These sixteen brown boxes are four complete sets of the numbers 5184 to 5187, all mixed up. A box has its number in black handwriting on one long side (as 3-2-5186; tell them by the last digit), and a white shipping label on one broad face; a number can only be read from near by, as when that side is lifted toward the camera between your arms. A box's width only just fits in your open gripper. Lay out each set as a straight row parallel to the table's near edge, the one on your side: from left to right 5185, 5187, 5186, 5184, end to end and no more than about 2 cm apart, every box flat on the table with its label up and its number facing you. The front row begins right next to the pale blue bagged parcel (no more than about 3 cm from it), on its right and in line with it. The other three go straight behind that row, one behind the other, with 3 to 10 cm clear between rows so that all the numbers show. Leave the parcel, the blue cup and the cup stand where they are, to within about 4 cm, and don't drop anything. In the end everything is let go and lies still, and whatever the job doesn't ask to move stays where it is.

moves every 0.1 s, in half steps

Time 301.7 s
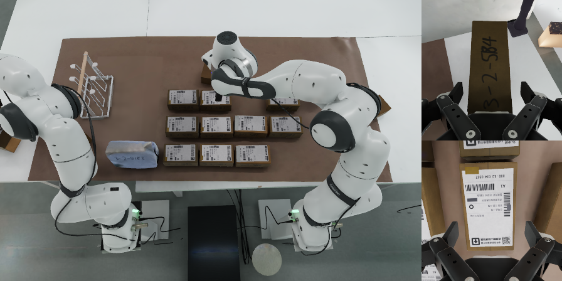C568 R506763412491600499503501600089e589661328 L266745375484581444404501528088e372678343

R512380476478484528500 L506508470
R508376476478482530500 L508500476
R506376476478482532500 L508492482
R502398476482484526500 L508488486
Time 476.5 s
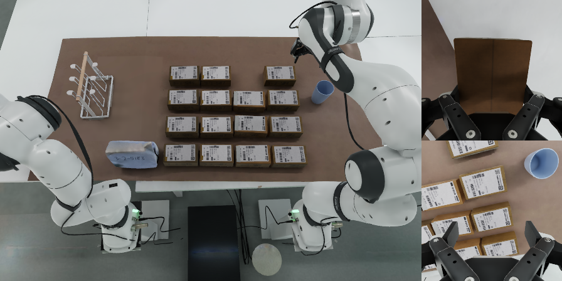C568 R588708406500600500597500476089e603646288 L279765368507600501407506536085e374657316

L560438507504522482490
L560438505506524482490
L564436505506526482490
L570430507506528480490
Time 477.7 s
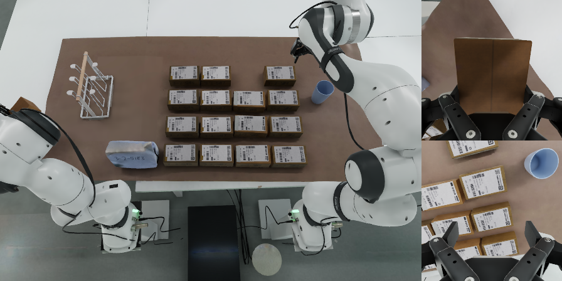C568 R588708406500600500597500476089e603646288 L306741368531595502425523561085e381650301

L560430517512522484490
L562426519514522484490
L566424521516522482490
L576418523518526478490
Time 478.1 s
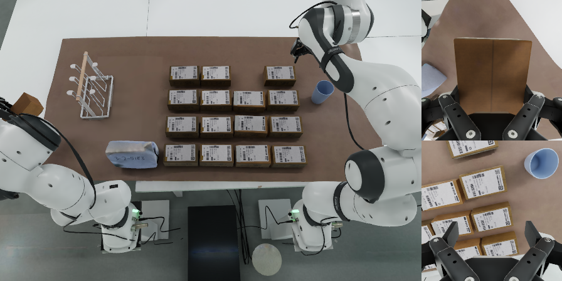C568 R588708406500600500597500476089e603646288 L314732368538593502432526569085e383649297

L564428523518522480490
L564426525518522480490
L568424525520522480490
L576416525520524478490
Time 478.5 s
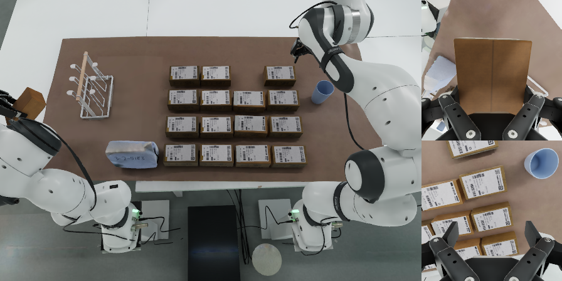C568 R588708406500600500597500476089e603646288 L323724369545589503441527576085e384648294

L564426525518520482490
L566424525520520482490
L572422525522522480490
L580416525524524478490
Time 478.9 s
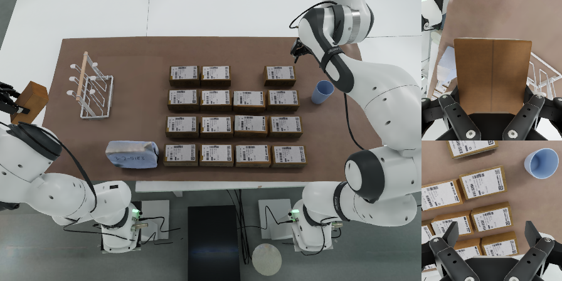C568 R588708406500600500597500476089e603646288 L332715370552585504449527582085e385648291

L566426523520520482490
R492502498500498504500 L574434523522520482490
R482502496500498508500 L584440523524522480490
R474504494500498510500 L598442523526524476490
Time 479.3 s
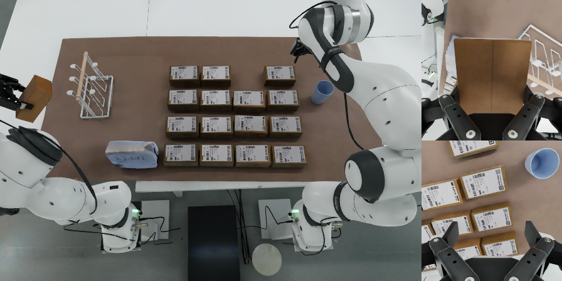C568 R588708406499600500597500476089e603646288 L341708371559581505458524588085e386647288

R476504494500498510500 L580454519522518480490
R464504492500496514500 L586466517522518480490
R452506489498494518500 L594474515524518480490
R444508485498494522500 L610478517526520476490
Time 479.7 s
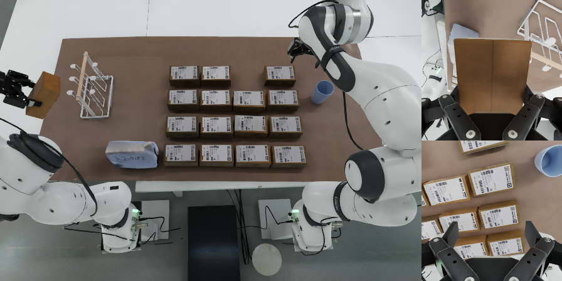C568 R584708406494600499597506478089e603646288 L352705373565576506467521592085e388647284

R452508487498496518500 L596480515524518480490
R444510483498494522500 L596480515526516480490
R434512481498494526500 L598480517528516480490
R424514477500492530500 L606480521530516478490
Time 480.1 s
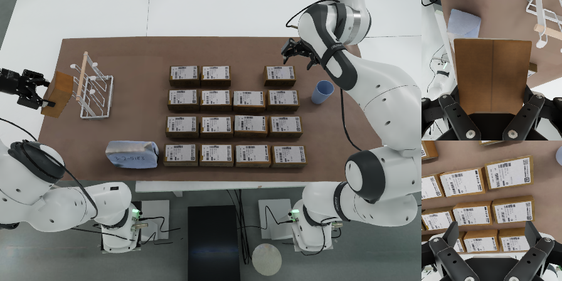C568 R575708404483599497597516481089e603646288 L364705373571570505476517596085e390647279

R438514481500494524500 L590480519528514482490
R436514479502494526500 L592480519528512482490
R430512477502494528500 L596480521530512480490
R422512473502494532500 L606478521532512478490
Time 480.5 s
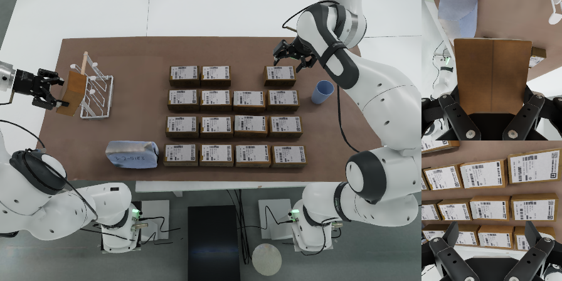C568 R565710403470595495595528484089e603646288 L377705374577564506484510598085e391647274

R438510475502494526500 L590478519528510482490
R438510473502496526500 L592478517528510482490
R432508471504496528500 L594476519530510480490
R424510469504494532500 L602476521532512478490
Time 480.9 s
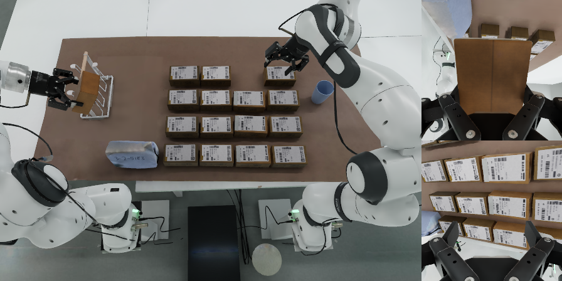C568 R555711401458590493590541487089e603646288 L390705375582557506490503599085e392648270

R438510471504496526500 L586476519528508482490
R434510467504496528500 L558476515552524489490
R424508465504496532500 L532474514578538495490
R422506465504496534500 L516472514588544499490
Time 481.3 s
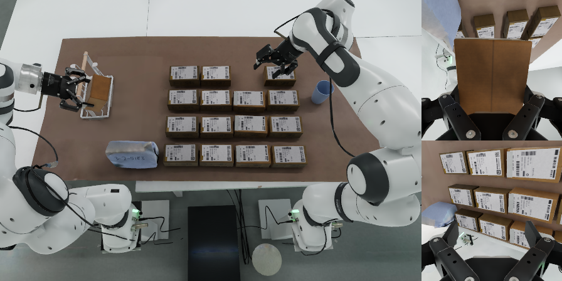C568 R544712399445583491584554491089e603646287 L398706375584554506505481598085e392648267

R418508461506496534500 L510470516596548499490
R416508461506496536500 L508470516602552501490
R422508461506498534500 L508470514596550501490
R426510461506498534500 L538474516574536493490
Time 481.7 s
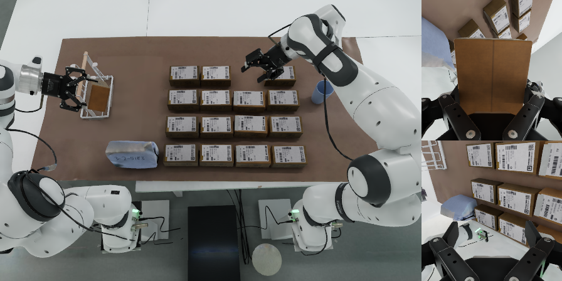C568 R531712396432572490573568495089e603646287 L398706376584553507530442576085e390649264

R428508463504498532500 L566478515554524487490
R428508463504498532500 L592482519542516481490
R444508469504500524500 L582482517534510482490
R444510471504500524500 L584486517532506480490
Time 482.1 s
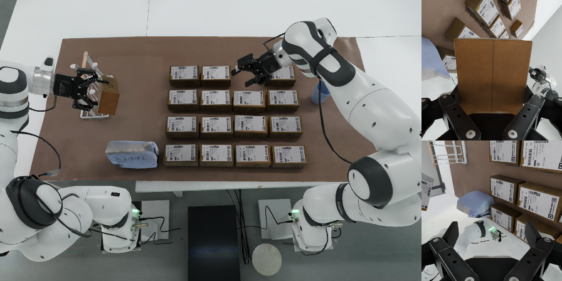C568 R521713393422562489562578497089e603646287 L409708377588547507534429562085e389650262

R438510473504500528500 L586486517532504480490
R428510473504500532500 L594490519534504478490
R442514477504500524500 L580486517528504480490
R440518479502500522500 L582488517530504480490
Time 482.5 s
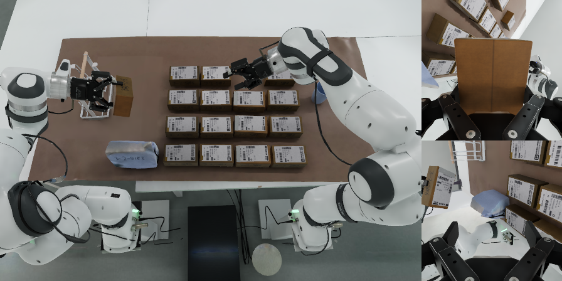C568 R511713390414550489551586500089e603646288 L421710377591540507530421553085e389650261

R436516479502500524500 L584488519532504480490
R428514479502500526500 L592490521534502478490
R440518481502500520500 L576486519528500480490
R442518481502500518500 L578486519528500480490
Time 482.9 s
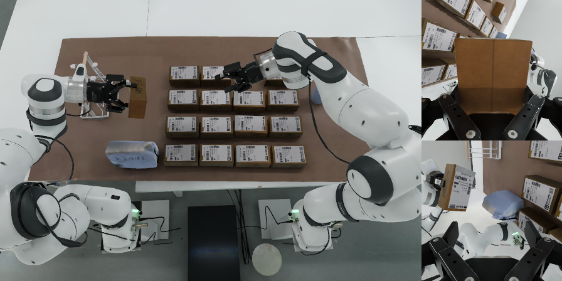C568 R503713388409540488540592502089e602646290 L433714378594532508526413543085e388650261

R442516483502502516500 L578484521530500480490
R440514483502502516500 L588486523534500478490
R450514483502502512500 L574486523530500482490
R454514483500502510500 L574490525528498482490
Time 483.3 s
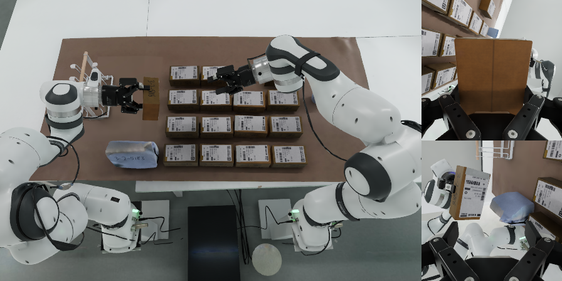C568 R495714386406533488533594504089e601646293 L445715377597524508520408532085e387650262

R456512485500502508500 L576492529530498480490
R452512487500502506500 L586496533532498478490
R458512489 L572498535526498482490
R462510490 L572504539526498484490
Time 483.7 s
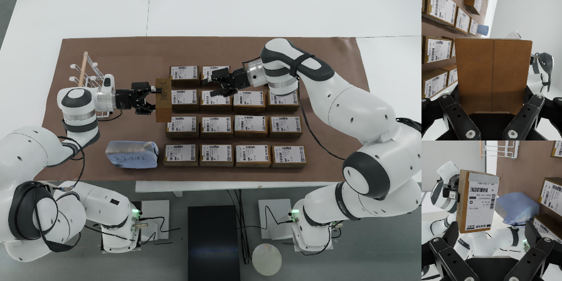C568 R490715385406530488530595504089e600647294 L457717377598515509513403521085e386649265

R464506494 L569502543526496484490
R468504496 L569502545526496484490
R470502496 L563502543522496486490
R472504498 L553498541520494486490
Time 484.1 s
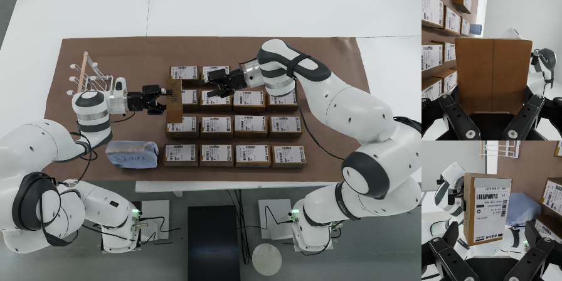C568 R488715384405530488530595504089e600647295 L466720377599509508507401513085e387648271

R474504498 L543494543518494488490
R476504498 L535490542516494490490
R478504498 L529488542514494490490
R478504498 L527486542514494490490
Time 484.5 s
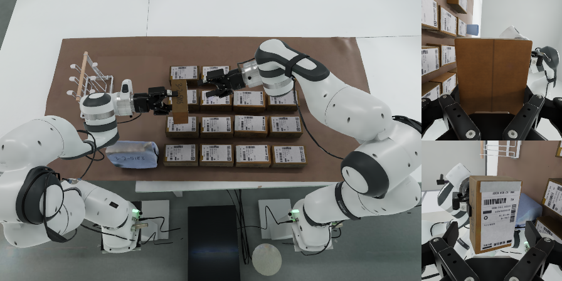C568 R486715384405530488530595504089e599647295 L471721378599506509505401509085e388647275

R478504498 L527486542514494490490
R478504496 L527486542514494490490
R478504496 L527486542514494490490
R482504496 L523484542512494490490
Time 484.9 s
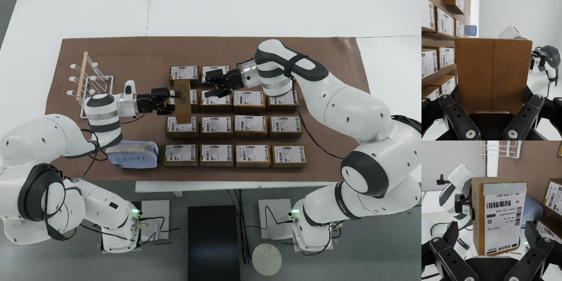C568 R485715384405530488530595504089e599647296 L473722378600504509504400506085e389647277

R484504498 L516482540510494492490
R484504498 L512478540510494492490
R484504498 L509476542508494492490
R486506498 L509476542508494492490
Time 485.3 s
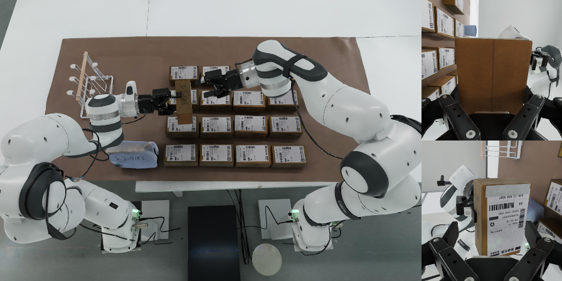C568 R484715384405530488530595504089e599647296 L474722378599503509503400505085e389647278

R492504498 L508476540508494492490
L508482536508496494490
L506488526504498496490
L504496516
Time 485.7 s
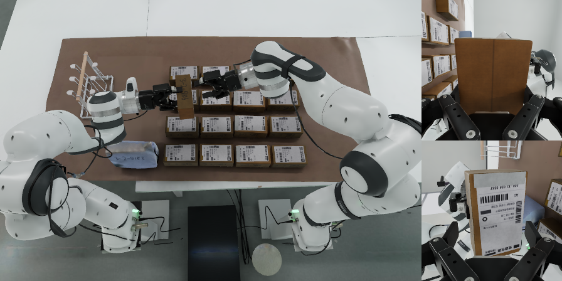C568 R483715384405530489530595503089e598647296 L475720382599501512500400502085e390647280

L500498506
hold
L496498496
L496496496
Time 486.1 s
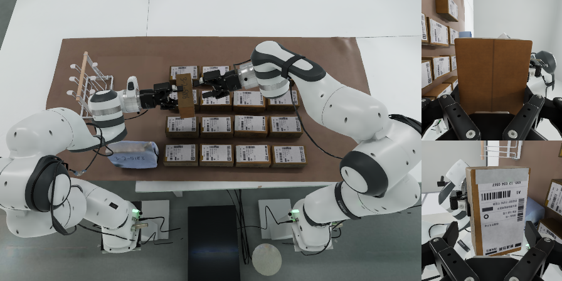C568 R483715384405530489530595503089e598647296 L476720383599500512500400502085e391647281

L496496496
L496496496
L496496496
L496496496
L496496496
L496496494
L498496494
L498498494
L500498494
L500498494
L500498494
L500498494
L500500496
hold
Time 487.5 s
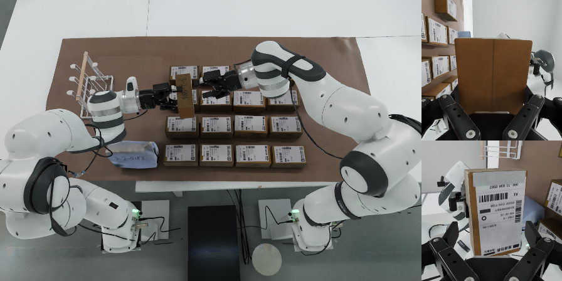C568 R483715384405530489530595503089e598647296 L475719383599500512500400502085e391647280

hold
hold
hold
R500500494498500504500
R502502490
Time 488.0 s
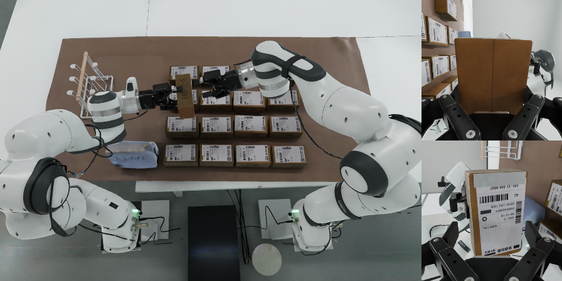C568 R483715384405529489529596503089e598647296 L475720382599500512500400502085e391647280

R488504488
R476506484
R464504482
R454506483
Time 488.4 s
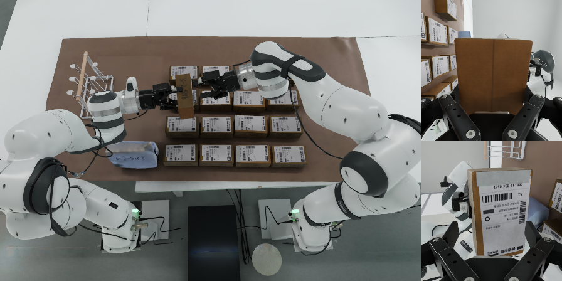C568 R481715383405528489527596503089e598647296 L475720382599500512500400502085e391647280

R458512489
R462516496
R472526500
R478536504
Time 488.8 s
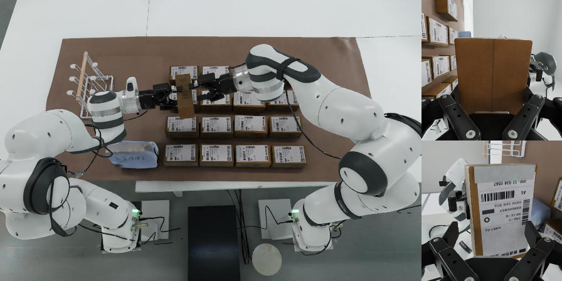C568 R478716381405528489528596503089e597647297 L475720383599500512500400502085e391647280

R482542504
R484546502
R484544500500500502500
R484540498498500504500
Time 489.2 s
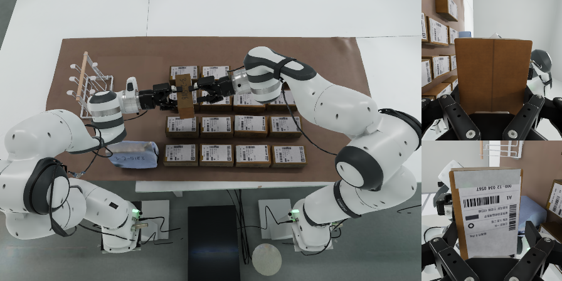C568 R477721382404527489526596503089e596648301 L475720383599500512500400502085e391647280

R482532494498500508500
R484528492498500512500
R482524488496498520500 L502494498
R480524486494496526500 L504494498
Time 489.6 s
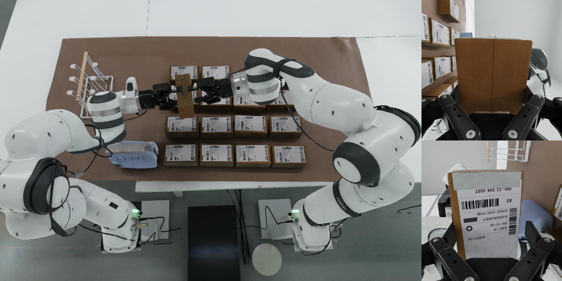C568 R475722383402519491519598502089e595649304 L475720383599501513501400502085e391647280

R480520484494496526500 L504494498
R482518486494496526500 L502494498
R482508486494496524500 L502494498
R482500486494496522500 L502494498
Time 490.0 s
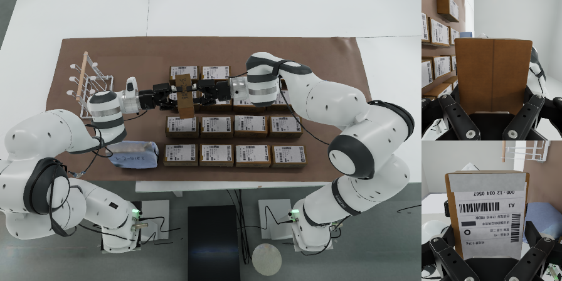C568 R473721383401504490504600501089e594650308 L475720383599501512500400502085e391647280

R486494488496496516500 L502496500
R492490490496496510500
R494494490496496506500
R496496490 L498504504
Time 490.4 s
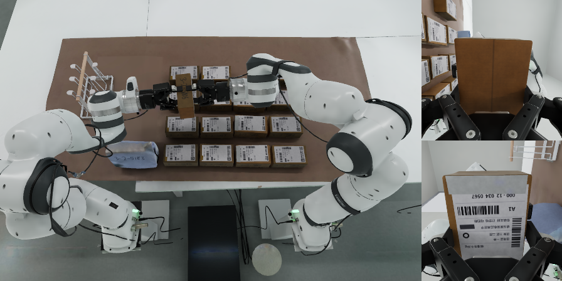C568 R472720382400499490499600500089e594651309 L476719382599500511499400502085e391647280

R496498490 L498506504
R496500490 L498506502
R496500490 L498506502
R496500490 L498506502
R498502492 L498506502
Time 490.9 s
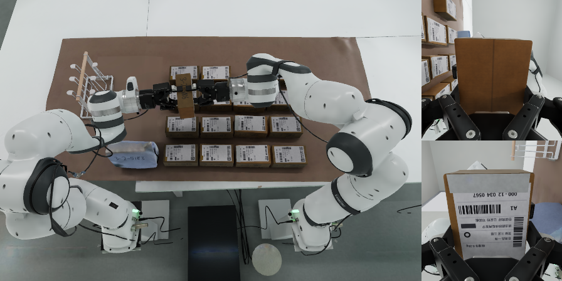C568 R471719382401498489498600500089e594651309 L476719382599500511499400502085e391647280

R498504494 L498506502
R498504496 L498506502
R500504498 L498506502
L498506502
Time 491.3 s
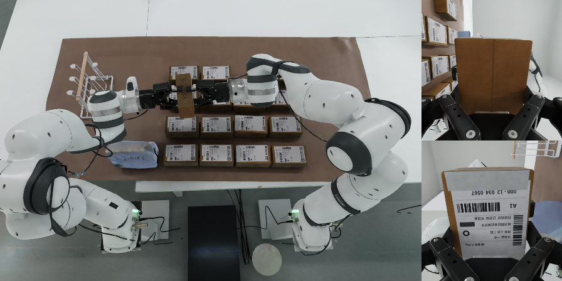C568 R471720381401498489498600499089e593651310 L475719383599500512500400502085e391647280

L498504502
L498504500
hold
hold
R500500498500500500460
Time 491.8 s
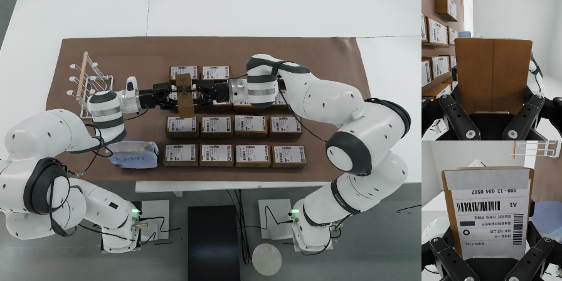C568 R471720381401498489498600499089e593651310 L475719383599500512500400502085e391647280

R498500498500500500460
R498500498500500500460
R496500498500500498460
R498500498500500498460
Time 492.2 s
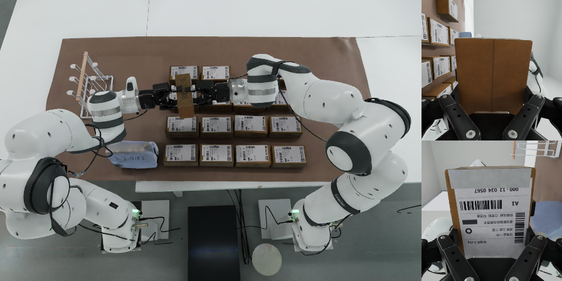C568 R471720382401498489498600499079e593651310 L475720383599500512500400502085e391647280

R498500498500500498460
hold
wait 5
L502498498502502500514
hold
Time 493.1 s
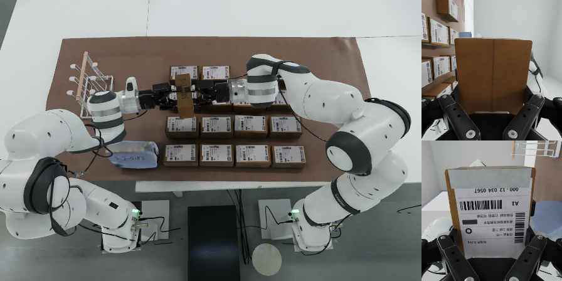C568 R471720381401498489498600498079e593651310 L475720383599500512500400502086e391647280

L494498498
L486498498
R510498504 L468498498
R522498508 L454498499
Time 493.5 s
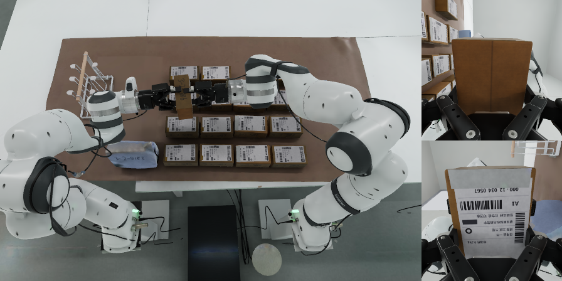C568 R470720380401498488499600499079e593651310 L474720382599500511500400502088e390647280

R538502516506500496490 L436498501500498510500
R550506521510500494490 L426496503498498516500
R566510529516500488490 L424490505496498526500
R574512533524500484490 L426482507496496532500
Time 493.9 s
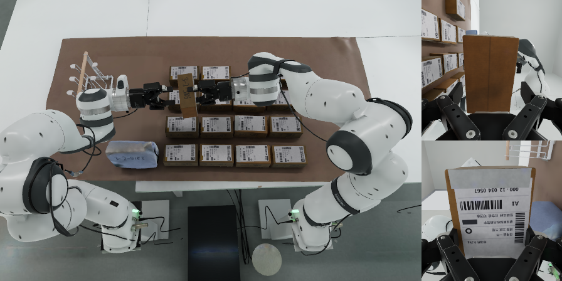C568 R475723384401503488503600502079e594651310 L465721383599507509507400503088e390647278

R576514539532498476490 L430480513497496542500
R575516543538496472490 L432480517497494550500
R571518549544494469490 L436480519497494556500
R569518553546492469490 L438480521497494558500
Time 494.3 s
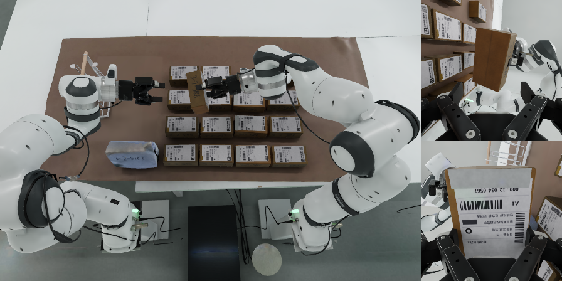C568 R485727390403521489519597518079e596650308 L456718385595530508530405505088e389648270

R567522555546490469490 L438482523497494558500
R567524555546486469490 L438484527497492556500
R567526555544484469490 L438486529497492556500
R567528555544482469490 L438486529499492556500
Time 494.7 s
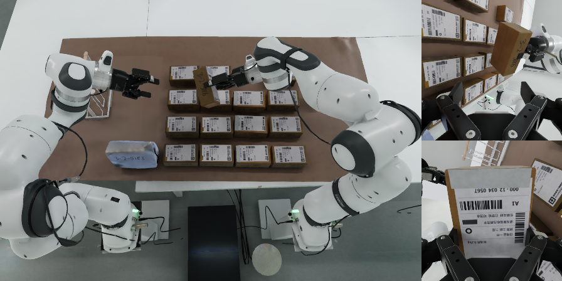C568 R493731398409540490534586538079e597650308 L447716387583556506555417508088e391649266

R565530557542480469490 L438486529499494556500
R565532557540478468490 L436484529499494556500
R563536559538476468490 L436482529499494556500
R563538561536474468490 L438482529497496556500
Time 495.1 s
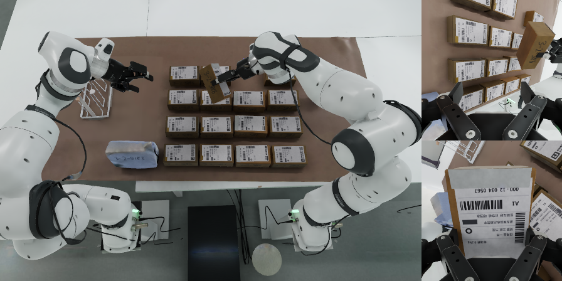C568 R503734405419558492544569557079e598650309 L438714390564577506576436510088e394648266

R561544563534472468490 L438484529495496556500
R561546565534470468490 L440486533495498554500
R561550567532468468490 L440488537493498554500
R561550567530466466490 L440488539493498554500
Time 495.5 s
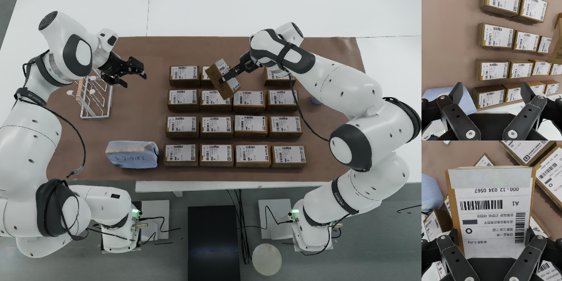C568 R511739413432573494548549573079e597651312 L429712392540592505591460511088e397648268

R563550567528464466490 L440488541493498554500
R563550567526464466490 L442486541493498554500
R563552565522462466490 L448486537493498548500
R563554563520462464490 L454486535495498542500
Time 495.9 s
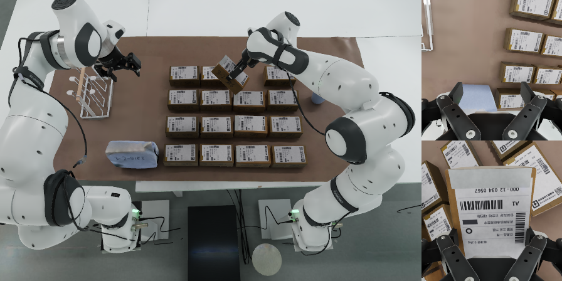C568 R520744422448585497543529585079e597653317 L421710395515599501598485512088e400647274

R563554561518460462490 L464488530496498534500
R565554557516460462490 L470492528496498528500
R565554555512458462490 L480494522498498518500
R567554553510458460490 L488496518498498510500
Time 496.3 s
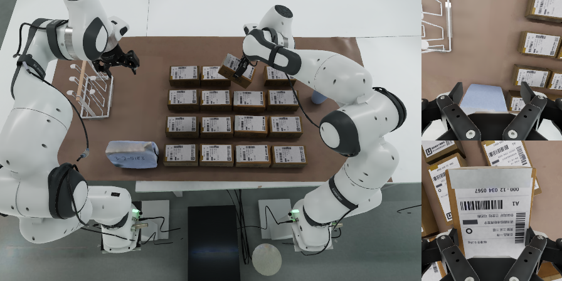C568 R527749431465594500533512594079e595657323 L417709397502600500599498513088e401647277

R569556553507456458490 L494498514500498506500
R569554553506458460490 L494498512
R554546539500466468490 L496500512
R550544533498470472490 L498500512
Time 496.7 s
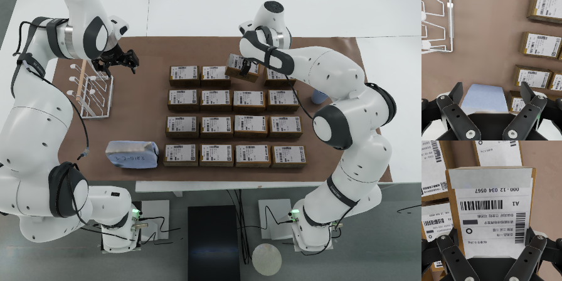C568 R534753438481598502519502598079e593660329 L416709397501600500599499513088e401647278

R548542527498474474490 L500500510
R548540525498474474490 L500500508
R542536517496480478490 L500500506
R538534514494482480490
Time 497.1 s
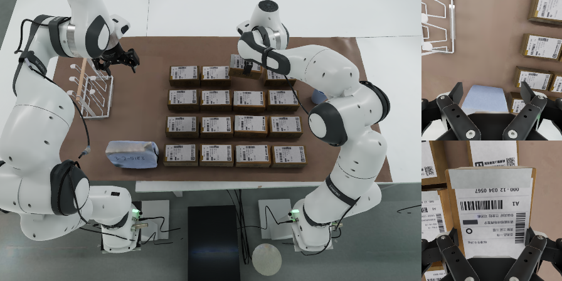C568 R537756442489599503511498599079e591663332 L416709399500600500599500514088e402647279

R538534512494484482490
R538534510494484482490
R538534510494484482490
R534530506492486484490
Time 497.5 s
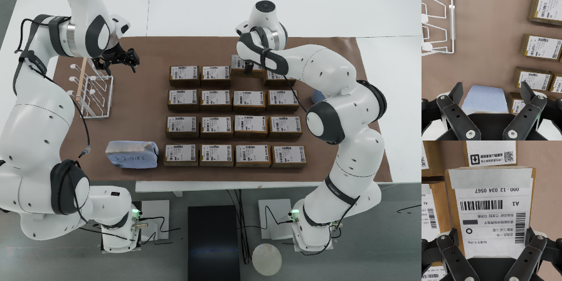C568 R539758444493600503507497600079e591665334 L416709399500600500599500514088e402647280

R532532504492486484490
R532534504492488486490
R532532502494490486490
R530528500494490488490
